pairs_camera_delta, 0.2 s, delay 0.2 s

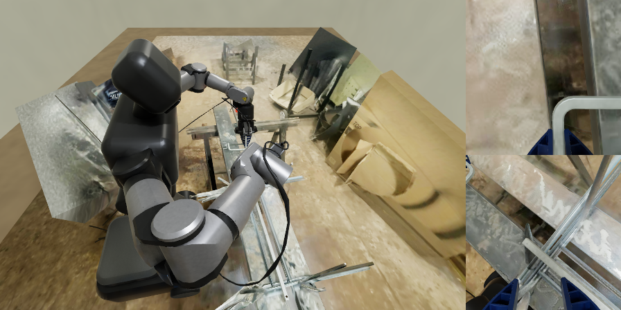R 104 67 769, 11 13 99, 76 62 -17, 31. L 75 -63 1127, 3 88 48, -99 8 -8, 8. Camera 831, 0 -67 -74

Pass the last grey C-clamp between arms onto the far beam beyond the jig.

R: position x=+0 y=+0 z=+0 rotation rx=-0.1 ry=+0.0 rz=+0.0 grip=+1 | L: position x=+1 y=-3 z=-5 rotation rx=-0.3 ry=+0.2 rz=-0.1 grip=-8
